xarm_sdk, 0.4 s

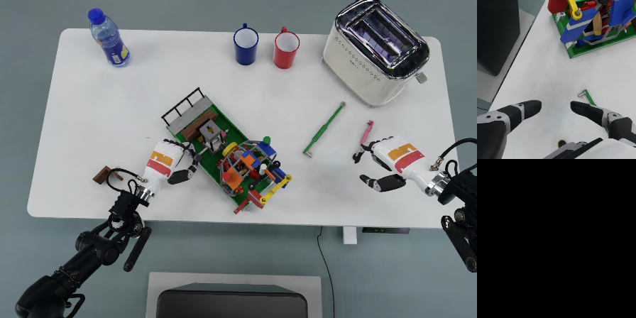R 412 -273 225, -2 54 -84, 90 38 22, 28, tips -8 106 204, -9 158 208, -16 119 145, -37 123 145, -55 128 144. L 466 115 74, 27 -73 -63, 90 -4 43, 5, tips -17 131 181, -10 165 180, 1 134 131, 21 141 129, 39 150 128. Camera 182 -12 1023, 29 1 -96, 4 -100 0
right.set_servo_cartesian([411.9, -273.2, 224.9, 165.2, -29.8, 120.5])
right.set_gripper_position(230)
right.move_thumb(-7.6, 106.3, 204.4)
right.move_index(-8.9, 158.1, 208.1)
right.move_middle(-16.2, 119.0, 145.0)
right.move_ring(-36.5, 123.4, 144.8)
right.move_little(-55.0, 128.1, 144.2)
left.set_servo_cartesian([466.1, 114.6, 73.7, 145.5, 40.5, 63.4])
left.set_gripper_position(45)
left.move_thumb(-16.5, 131.1, 181.5)
left.move_index(-10.2, 165.2, 179.9)
left.move_middle(1.1, 134.2, 130.9)
left.move_ring(20.6, 141.0, 129.4)
left.move_little(38.6, 150.0, 128.4)

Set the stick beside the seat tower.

right.set_servo_cartesian([411.9, -273.2, 224.9, 165.3, -29.9, 120.4])
right.set_gripper_position(261)
right.move_thumb(-7.6, 106.4, 204.4)
right.move_index(-8.9, 157.3, 207.8)
right.move_middle(-16.1, 119.1, 144.8)
left.set_servo_cartesian([458.1, 108.1, 68.1, 141.8, 31.0, 61.4])
left.set_gripper_position(0)
left.move_thumb(-16.5, 130.8, 181.5)
left.move_index(-10.2, 165.1, 179.8)
